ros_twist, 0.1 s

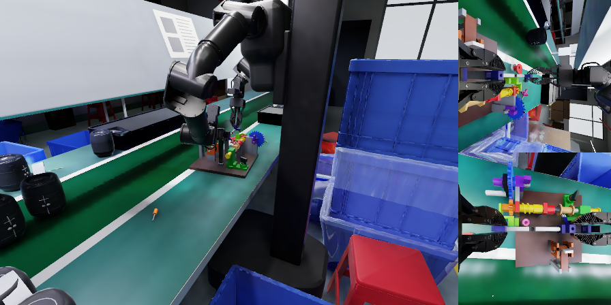R 189 -155 161, -4 28 -96, 99 11 -1, 12. L 170 20 167, 11 -95 -28, -99 -11 0, 20. Camera -341 1039 533, 40 -83 -38, -90 -43 0

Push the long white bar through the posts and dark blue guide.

right_twist: {linear: {x: -0.003, y: 0.025, z: -0.002}, angular: {x: -0.02, y: 0.01, z: 0.00}}
right_gripper: {position: 0.000}
left_twist: {linear: {x: 0.001, y: 0.001, z: 0.005}, angular: {x: 0.00, y: 0.00, z: 0.00}}
left_gripper: {position: 0.000}
